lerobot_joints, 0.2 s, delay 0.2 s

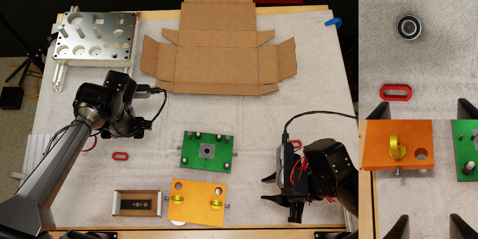R joints 28 47 -25 47 -32 -47, 128 -124 117, 8 64 -77, 99 -13 -1, 32. L joints -15 83 -58 66 -2 -16, 275 216 109, 7 3 -100, -1 -100 -3, 52. Camera 11 33 853, 37 6 -93, 0 -100 -7
{"right_j1.pos": 27.6, "right_j2.pos": 47.0, "right_j3.pos": -24.9, "right_j4.pos": 47.2, "right_j5.pos": -31.6, "right_j6.pos": -47.1, "right_grip.pos": 32, "left_j1.pos": -15.1, "left_j2.pos": 83.4, "left_j3.pos": -57.8, "left_j4.pos": 66.2, "left_j5.pos": -2.2, "left_j6.pos": -15.9, "left_grip.pos": 52}

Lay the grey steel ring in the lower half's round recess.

{"right_j1.pos": 27.6, "right_j2.pos": 47.0, "right_j3.pos": -24.9, "right_j4.pos": 47.2, "right_j5.pos": -31.6, "right_j6.pos": -47.1, "right_grip.pos": 32, "left_j1.pos": -9.3, "left_j2.pos": 95.8, "left_j3.pos": -70.1, "left_j4.pos": 69.3, "left_j5.pos": -0.1, "left_j6.pos": -9.4, "left_grip.pos": 52}
